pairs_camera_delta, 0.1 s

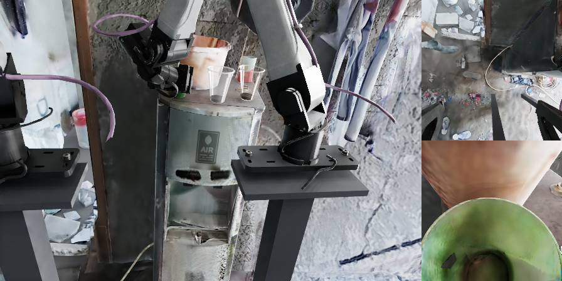R -88 -163 821, 23 -4 97, 96 16 -22, 61. L -367 -335 549, -11 56 82, 99 -2 15, 90. Camera 279, 7 -89 -46

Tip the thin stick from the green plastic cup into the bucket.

R: position x=+5 y=+5 z=+0 rotation rx=+3.9 ry=+2.8 rz=-0.9 grip=-5 | L: position x=+0 y=+0 z=+0
